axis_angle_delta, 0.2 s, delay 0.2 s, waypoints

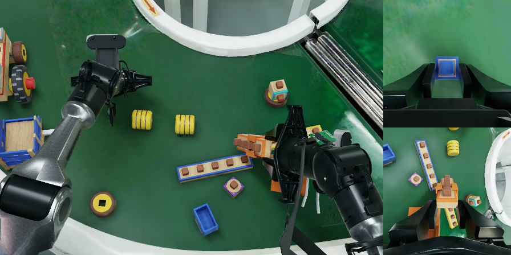R 397 -45 167, 41 38 -83, 87 9 48, 31. L 545 296 48, 50 10 -86, 20 -98 0, 30. Camera 10 22 1019, 42 9 -90, 20 -98 0

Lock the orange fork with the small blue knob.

right position: 0.0 0.0 0.0; rotation: 0.52 -0.33 0.79 0.4; gripper: 0.0
left position: -0.2 -0.3 0.8; rotation: -0.25 -0.92 -0.30 0.1; gripper: 0.0
